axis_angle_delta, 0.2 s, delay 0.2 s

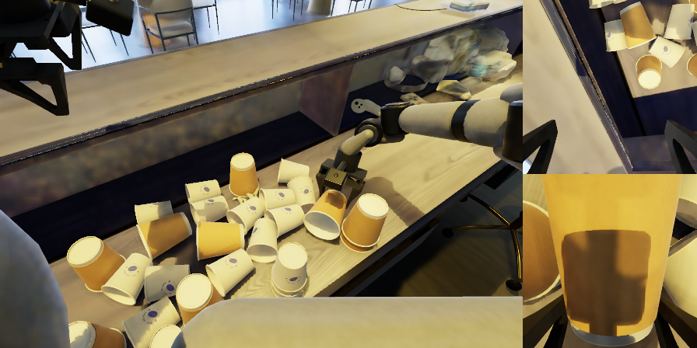R 481 -129 52, -35 15 -93, 52 86 -5, 65. L 384 315 416, 19 10 -98, -96 -19 -21, 89. Base. Camera 62 60 574, 70 0 -71, 0 -100 0

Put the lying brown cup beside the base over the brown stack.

right position: 4.6 -0.7 6.1; rotation: 0.19 -0.87 0.45 16.5; gripper: 6.3
left position: 0.0 0.0 0.0; rotation: 0.06 -0.56 0.82 0.1
base: 0.0 0.0 0.0
